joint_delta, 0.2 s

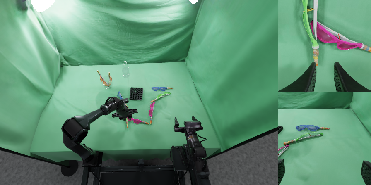R joints 2 0 2 0 22 1, 176 -291 149, 94 5 -33, 4 -100 -2, 100. L joints -41 97 -62 -10 57 -44, 217 65 84, -9 -18 -98, 10 -98 17, 27. Camera -170 -18 1026, 53 0 -85, -2 -100 -2

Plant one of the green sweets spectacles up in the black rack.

L504512494508517493501
